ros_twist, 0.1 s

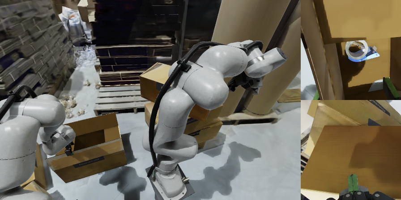R 185 -823 831, 48 12 -87, -56 80 -20, 1. L 483 237 373, 6 -1 -100, 99 -10 6, 87. Camera -319 -70 1403, 69 -31 -65, -41 -91 -1

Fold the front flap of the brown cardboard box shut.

right_twist: {linear: {x: 0.000, y: 0.000, z: 0.000}, angular: {x: 0.00, y: 0.00, z: 0.00}}
right_gripper: {position: 0.000}
left_twist: {linear: {x: 0.126, y: -0.005, z: -0.057}, angular: {x: 0.02, y: 0.05, z: 0.00}}
left_gripper: {position: 0.086}
